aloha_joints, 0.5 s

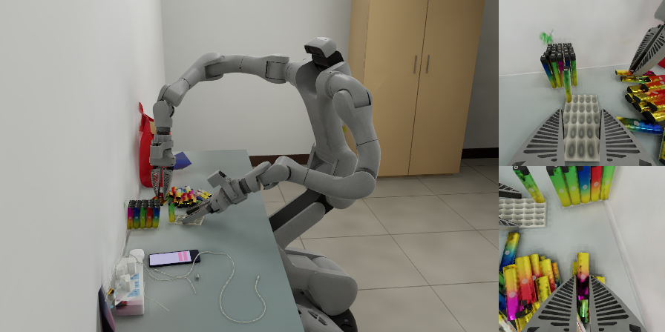R joints 26 -54 -112 -93 64 -52 28, 421 -218 34, 15 23 -96, 83 -56 0, 19. L joints 74 31 29 -127 -33 46 14, 382 -11 19, 72 -45 -52, -53 -85 0, 65. Base. Camera 910 1592 826, -41 -85 -34, -90 44 0
[1.299, 0.546, 0.503, -2.223, -0.576, 0.806, 0.239, 0.55, 0.456, -0.935, -1.962, -1.625, 1.125, -0.912, 0.491, 0.16, 0.000, 0.000, 0.000]

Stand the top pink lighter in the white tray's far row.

[1.297, 0.547, 0.504, -2.219, -0.577, 0.809, 0.237, 0.51, 0.346, -0.751, -1.764, -1.493, 1.363, -1.071, 0.222, 0.11, 0.000, 0.000, 0.000]
